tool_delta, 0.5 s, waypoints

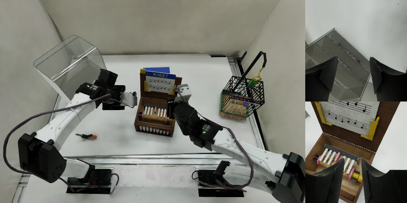R 78 663 370, -26 33 91, 97 8 25, 31. L -204 704 421, 17 89 43, -2 44 -90, 59. Camera 882, -1 87 50, 100 1 0

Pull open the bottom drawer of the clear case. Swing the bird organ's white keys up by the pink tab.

R439448516461502511501 L448479518482475530510
